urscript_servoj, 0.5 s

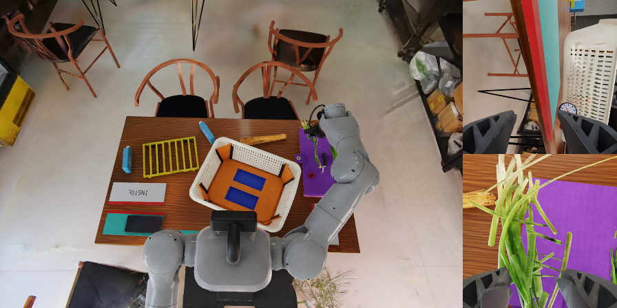R joints -151 55 110 -61 131 48 12, 566 -363 169, 25 6 -97, 9 -99 -4, 39. L joints 162 -88 -120 -90 -56 34 -77, 9 249 5, 84 -49 -24, 21 -12 97, 35. Camera -129 -13 1305, 46 3 -89, 4 -100 -2
servoj([-2.6286, 0.9618, 1.9274, -1.0609, 2.2903, 0.8443, 0.2180]) # right
rq_move(129) # right
servoj([2.8225, -1.5400, -2.0955, -1.5661, -0.9786, 0.5898, -1.3448]) # left
rq_move(143) # left

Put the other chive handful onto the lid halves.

servoj([-2.9459, 1.0324, 1.9570, -0.8399, 2.4223, 0.7293, 0.1375]) # right
rq_move(141) # right
